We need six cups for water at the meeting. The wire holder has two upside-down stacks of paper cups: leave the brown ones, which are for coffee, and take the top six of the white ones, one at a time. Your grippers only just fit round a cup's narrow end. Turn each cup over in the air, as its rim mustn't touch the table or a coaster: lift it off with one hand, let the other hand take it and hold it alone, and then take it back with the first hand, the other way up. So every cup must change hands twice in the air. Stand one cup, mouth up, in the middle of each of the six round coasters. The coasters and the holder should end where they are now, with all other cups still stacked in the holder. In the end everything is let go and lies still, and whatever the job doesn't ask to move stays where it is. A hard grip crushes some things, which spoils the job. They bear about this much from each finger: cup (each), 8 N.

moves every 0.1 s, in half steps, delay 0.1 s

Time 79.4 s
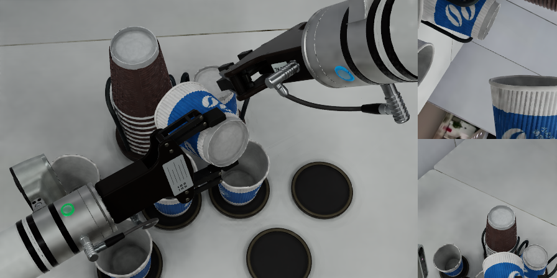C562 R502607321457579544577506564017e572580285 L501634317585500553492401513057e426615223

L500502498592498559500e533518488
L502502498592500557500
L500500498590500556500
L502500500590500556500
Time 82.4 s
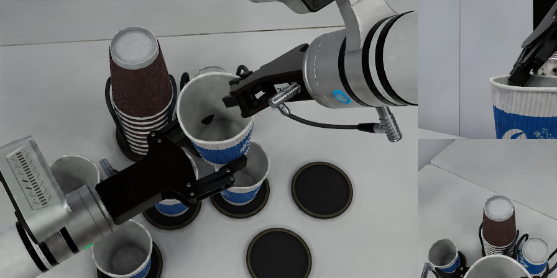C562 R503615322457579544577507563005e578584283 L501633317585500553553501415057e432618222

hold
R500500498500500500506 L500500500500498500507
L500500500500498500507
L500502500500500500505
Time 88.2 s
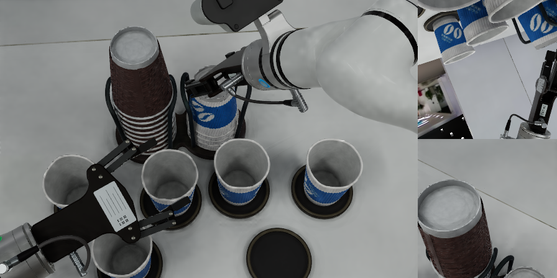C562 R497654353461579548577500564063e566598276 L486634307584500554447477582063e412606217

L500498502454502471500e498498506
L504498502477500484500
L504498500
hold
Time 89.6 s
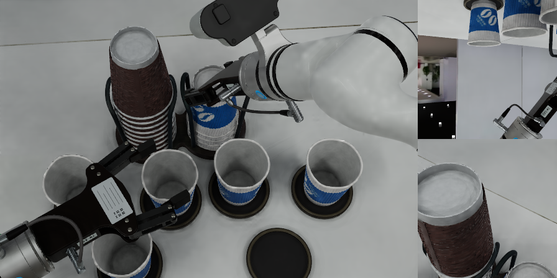C562 R496660353461579548577500564063e566598276 L486634307584500554446500584063e411606217

R500500504500500500489
R500502500500500500489
R500500500500500500492
hold
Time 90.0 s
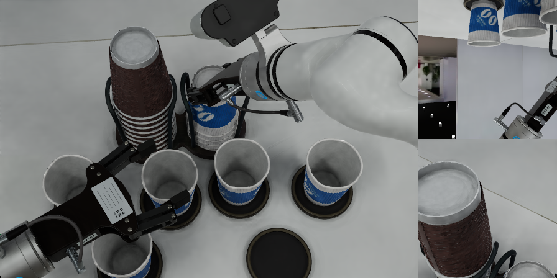C562 R496660353461579548577500563055e567598276 L486634307584500554446500584063e411606217

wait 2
R500488500500500500507
R500478500
R500450502
R502432500
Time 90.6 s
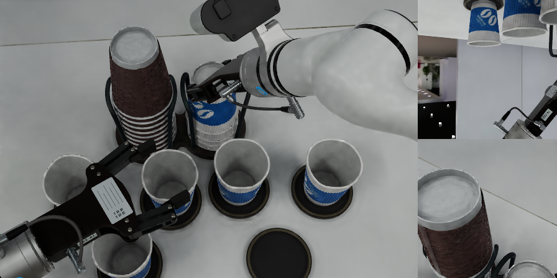C562 R496656353461579547577500563055e567595278 L486634307584500554446500584063e411606217

R500400502
R502384498
R503402454500498504500
R507436406495498508500
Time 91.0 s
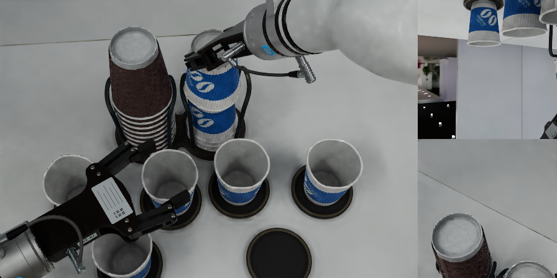C562 R495634350459578548577501564055e570591280 L486634307584500554446500584063e411606218

R518482381491498507500 L506500504
R518500381491500507500 L510500507
R515510397492500505500e515554461 L521498512
R510510414494498506500e505548464 L529498516
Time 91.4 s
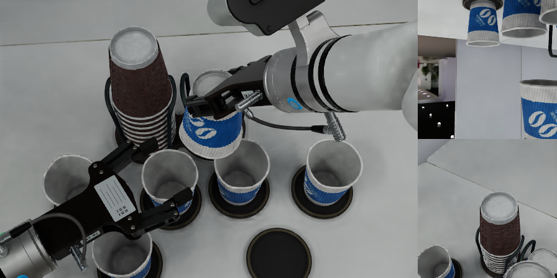C562 R498632324454578543576510565055e576597276 L488634309584500554446500584063e412606219

R506508442496500504500 L527498514
R505506464 L519498509
R503502486 L510500503
R502502494 L504500500
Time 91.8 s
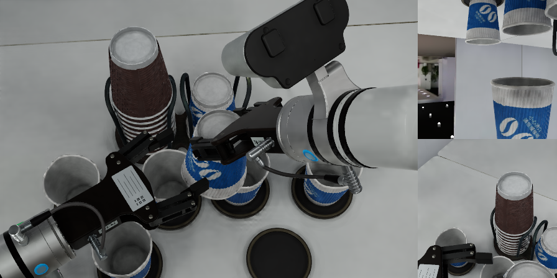C562 R498632318453578542576511565055e577601273 L491634311584500554446500584063e413607220

hold
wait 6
L510498507
L519498513
L535498520
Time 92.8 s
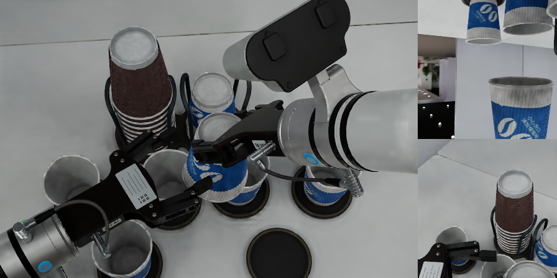C562 R499632318453578542576511564055e577602273 L493634312584500554446500584063e414608222

L542498527
L536498523
L527498516
L517502509
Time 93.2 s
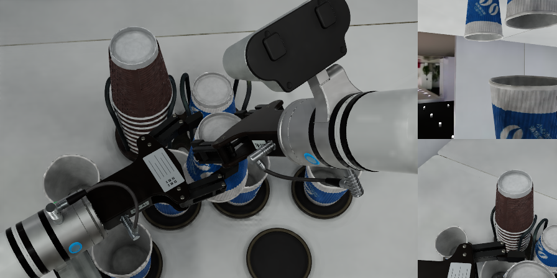C562 R499632318453578542576511564055e577601273 L500634316584500554446500584063e417609225

Re512494503 L512500507
Re512494503 L504500504500500502492
L500500502500500502492
L500500500500500502494
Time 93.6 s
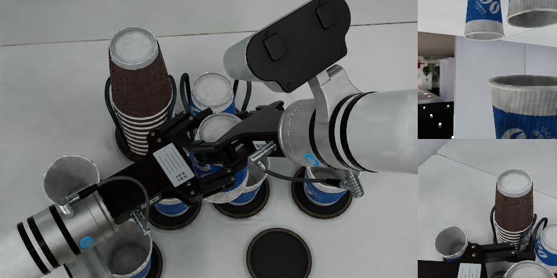C562 R499633318453578542576511564055e578601273 L501633317584500554446500584057e417609226

L500502500
hold
hold
R498500500500500502514
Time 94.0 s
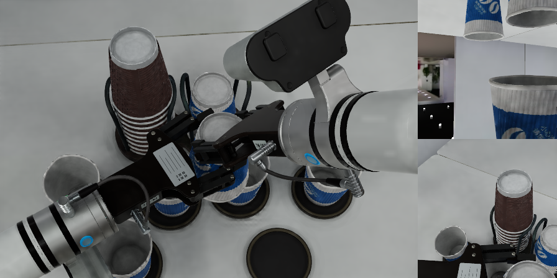C562 R499632318453578542576511564055e578601273 L501633317584500554446500584057e417609226

R498500500500500502509
R500500500500500502507
hold
hold
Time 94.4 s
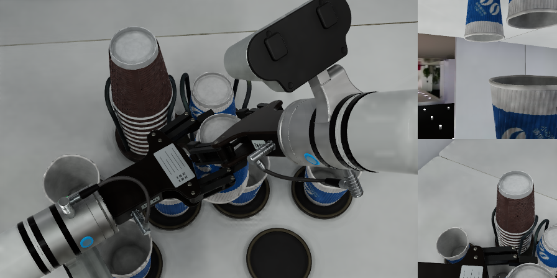C562 R499632318452577542576512564063e578601274 L501634317585501553447500585057e417609226

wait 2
R502488500
R504474498
R510442501500500498500
R516418505502500494500
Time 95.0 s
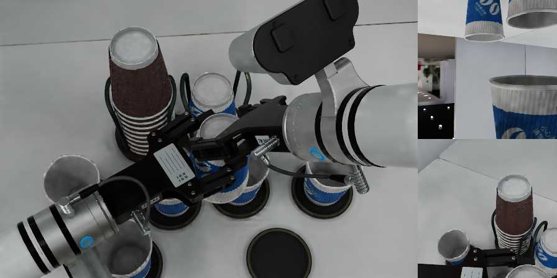C562 R500627317452578541576513564063e577596276 L501634317585501553447500585057e417609226

R513404515505500492460 L498500502519500511500
R509406521505502490460 L498500502536500523500
R505430518505502490465 L502500498556502534500
R503454510504500494484 L504500496571502545500
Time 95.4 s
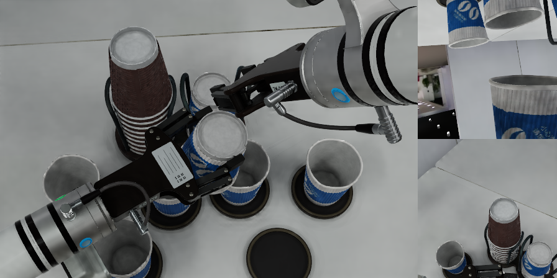C562 R502609321457579544577507563022e573584284 L501633317584500554449469580057e419611225

R504482504502500496494 L504500498583500552500
R502494502 L504500496590502556500
L504500496590502556500
L504502496590502556500e535522488
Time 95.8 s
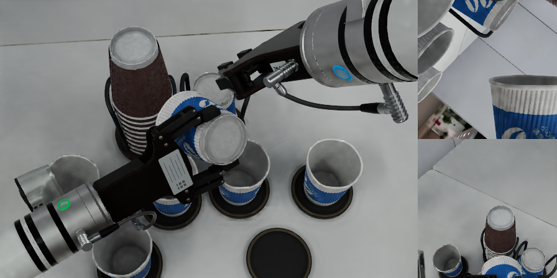C562 R502607321458579545577505564017e572580285 L500633318584501554476411538057e423614224

Re516488503 L506502496590502556500e537520491
Re518486503 L508502497592502557500
L506500496592502557500
L504500496590500556500
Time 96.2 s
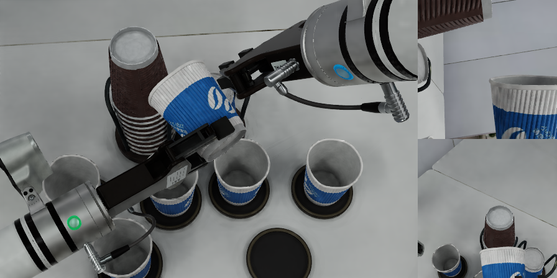C562 R502607322458579545577505563017e573578286 L500634318584500554525411462057e429617222

L504500496590500556500
L504500496590502556500
L506500498583502552500
L506500498577502548500
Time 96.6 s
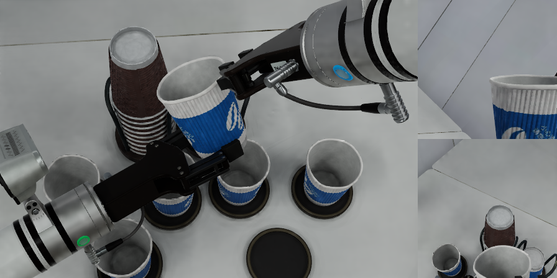C562 R502607321458579545577505563017e574578286 L500634318584501554550460423057e433618222

Re512492501 L506498496561502538500
Re512490501 L506500498546502529500
L504500498523500514500
L504500498e494498500
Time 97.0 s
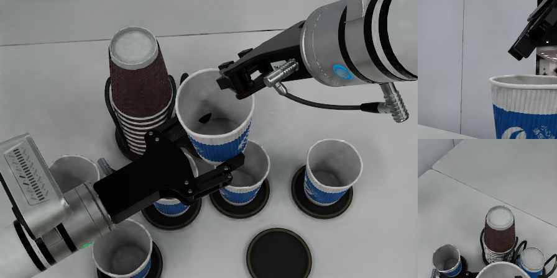C562 R502607322458579545577505563017e574577286 L500634318584500554554500416057e434619222

L504498498e490496501
hold
hold
hold
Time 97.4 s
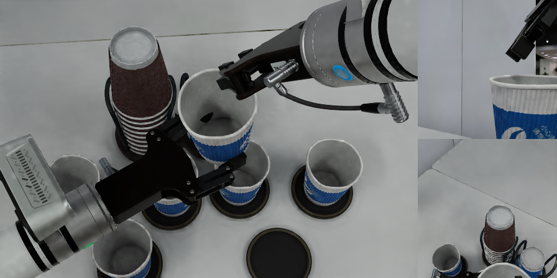C562 R502607321458579545577505563017e575577286 L501633317584500554554500416057e433619222

hold
hold
R502508502498500502500
R504516504
R508530505496500502500
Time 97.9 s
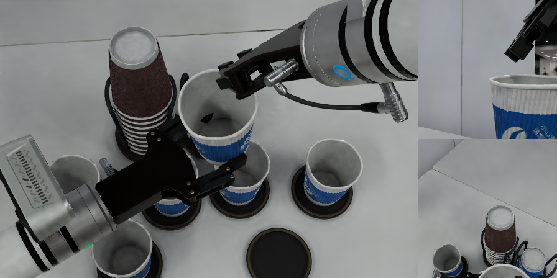C562 R502608322458579544577506563017e576578286 L501633317584500554554500416057e433619222

R506538504
R504534502 Le484494503
R502524500 Le480492505
R500514500 L494502502
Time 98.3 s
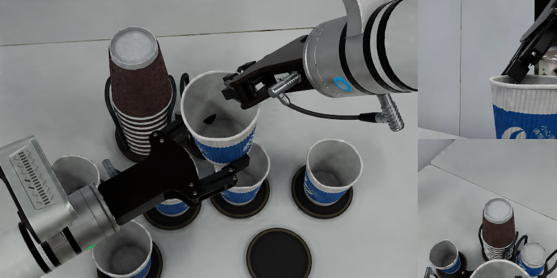C562 R503614323457579543577507563017e578582284 L501633317584500554554500416057e432618222

R500510500
R500504498500500502489
R500502498500500502489
R500500500500500500494
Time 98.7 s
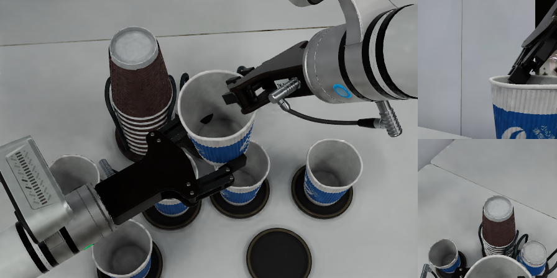C562 R503615323457579543577508563005e578584283 L501633317584500554554500416057e431618222

hold
hold
hold
R500500500500500500506 L500502500500500500507
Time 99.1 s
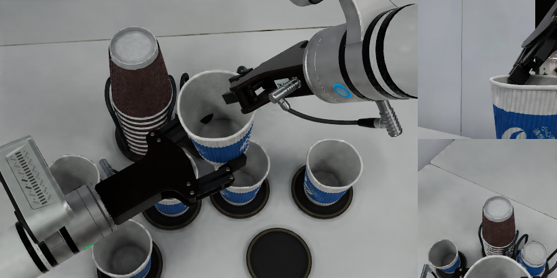C562 R503615323457579543577507563005e578584283 L501633317584500554554500416057e431618222

L500500500500500500507
L502500500500502500505
hold
hold
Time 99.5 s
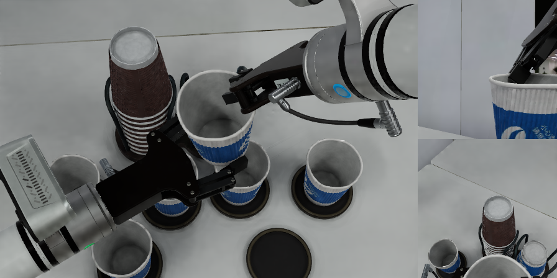C562 R503615323457579543577507563005e578584283 L501634317585500553553500415063e431618222

hold
L490500495
L483500491
L463504479
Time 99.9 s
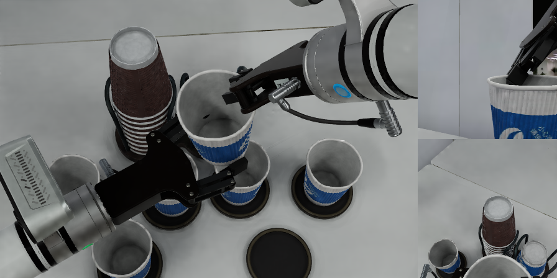C562 R503615323457579543577507563005e579584283 L499633316585500553553500415063e429617221

L450506470
R504510496 L440506466
R509520493 L440504466
R521544485498500502500 L456502475
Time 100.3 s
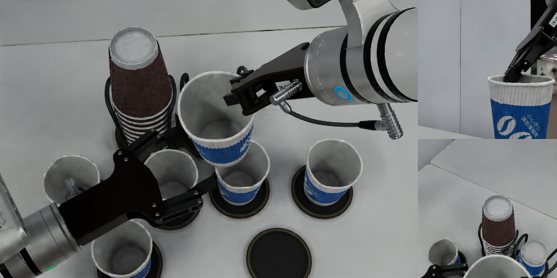C562 R505618322457579543577507564005e582588280 L489634309585500553553500415063e426616217

R529560482498500504500 L471502484
R544586473496502506500 L487500491
R548602467494502506500e556594412 L494500498
R557614464494502506500e556596390
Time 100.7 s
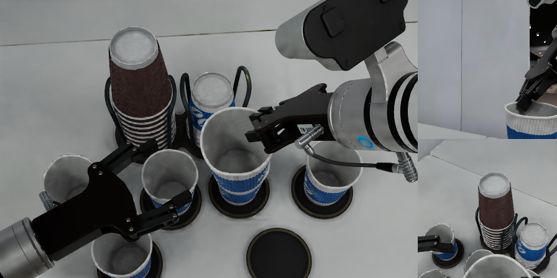C562 R512632317455579542576510564005e590598270 L486634308585500553553500415063e424615215

R555616460493502508500
R555616462493504508500
R553616466493504508500
R542606475494504506500
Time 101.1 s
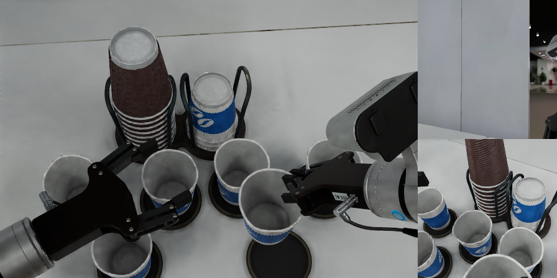C562 R522655310451578540575515565005e599612248 L486634308585500553553500415063e424615215

R533594482496506504500e500526414
R517568489e488522441
R505552490
R500534498
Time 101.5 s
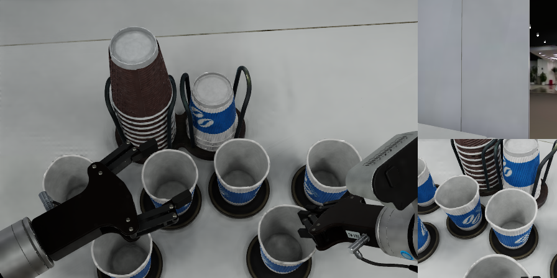C562 R526670307451578539576517563005e600616235 L486634308585500553553500415063e424615215

R500526498
R498516500
R498510500
R500506500
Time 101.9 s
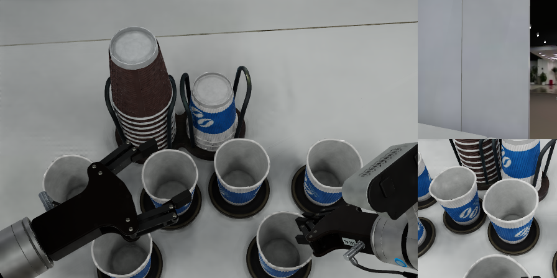C562 R526674307451578539576517562005e600617233 L486634308585500553553500415063e424615215

hold
hold
hold
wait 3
R500500500498500500514
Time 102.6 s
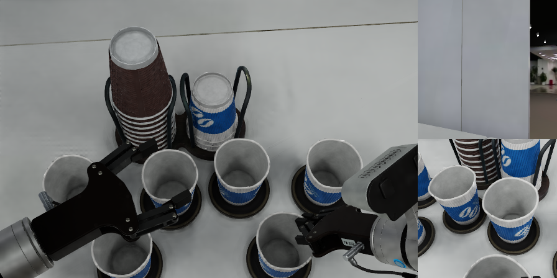C562 R526675307451577539576517562005e600617233 L486634308585500553553500415063e424615215

R500500500498500500511
R502498500500500500508
R502500500
hold
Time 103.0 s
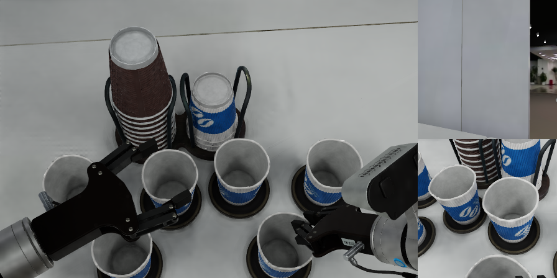C562 R526675307450578539576517562016e600616233 L486634308585500553553500415063e424615215

hold
R498490500
R500484500
R500464500
R502450500
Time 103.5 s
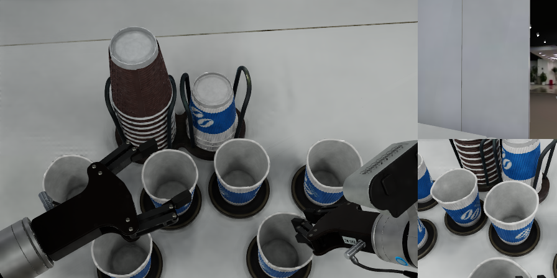C562 R526671307451578539577518562016e600616235 L486634308585500553553500415063e424615215

R500430502
R500420500
R498424500
R500438498e493492536
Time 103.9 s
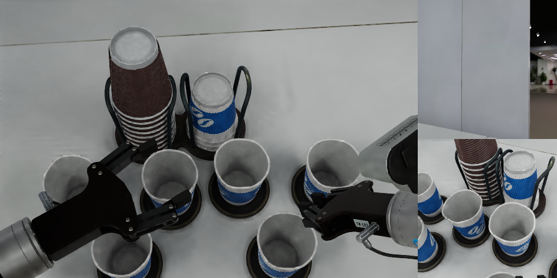C562 R526656308450577539577518562016e602614240 L486634308585500553553500415063e424615215

R502460498e492496524
R496476498
R498488498
R500496500
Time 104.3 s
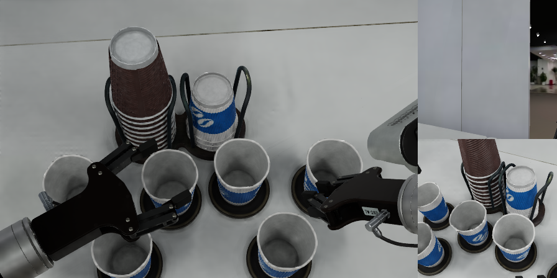C562 R526650307450577539576517562016e601613244 L486634308585500553553500415063e424615215

hold
hold
hold
hold
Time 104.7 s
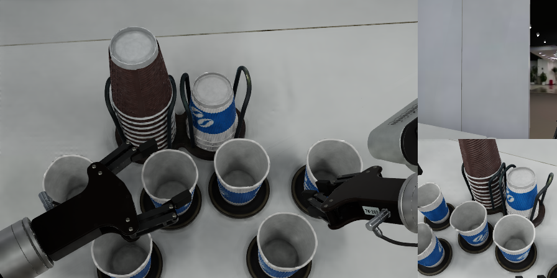C562 R526650307450578539576517562016e601612245 L486634308585500553553500415063e424615215

hold
hold
hold
hold
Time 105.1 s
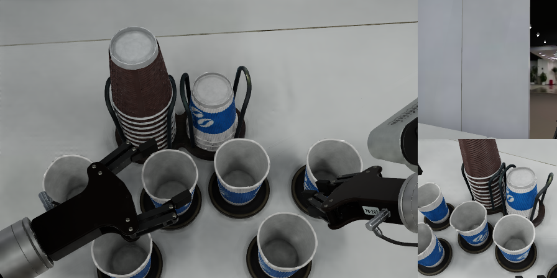C562 R526650307450578539576517562016e601612245 L486634308585500553553500415063e424615215

hold
hold
hold
hold
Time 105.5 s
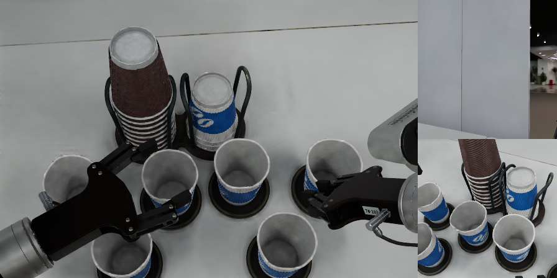C562 R526650307450578539576517562016e601612245 L486634308585500553553500415063e424615215

done
